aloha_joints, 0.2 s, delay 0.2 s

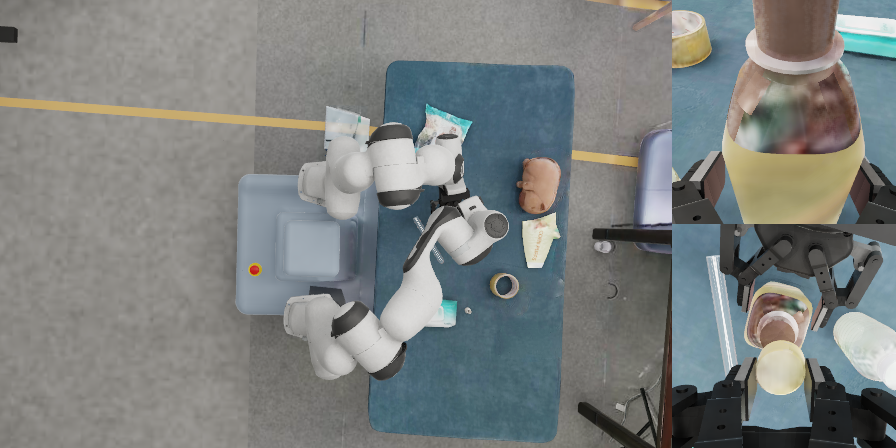R joints 15 8 29 -115 -5 122 -119, 417 146 247, 0 -1 -100, 85 52 0, 29. L joints 4 7 7 -153 -84 121 112, 407 162 101, 25 -81 -53, -96 -30 -1, 70. Camera -56 107 2014, 3 0 -100, 99 11 3
[0.073, 0.117, 0.118, -2.675, -1.462, 2.117, 1.955, 0.83, 0.260, 0.140, 0.512, -2.015, -0.089, 2.131, -2.083, 0.34]

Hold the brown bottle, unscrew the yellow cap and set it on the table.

[0.091, 0.107, 0.136, -2.677, -1.421, 2.097, 1.934, 0.99, 0.211, 0.095, 0.485, -2.058, -0.050, 2.141, -2.143, 0.16]
